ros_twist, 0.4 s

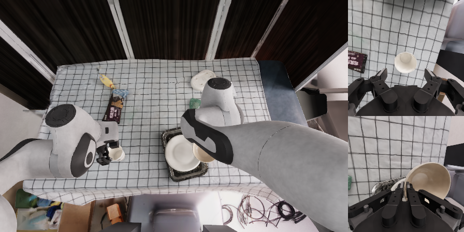R 461 -137 109, -21 0 -98, -98 -7 21, 6. L 391 262 156, 0 0 -100, -97 -22 0, 85. Camera 226 -11 854, 41 1 -91, 2 -100 0

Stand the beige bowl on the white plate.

right_twist: {linear: {x: -0.003, y: 0.084, z: 0.001}, angular: {x: 0.00, y: -0.01, z: 0.00}}
right_gripper: {position: 0.000}
left_twist: {linear: {x: 0.000, y: 0.000, z: 0.000}, angular: {x: 0.00, y: 0.00, z: 0.01}}
left_gripper: {position: 0.085}
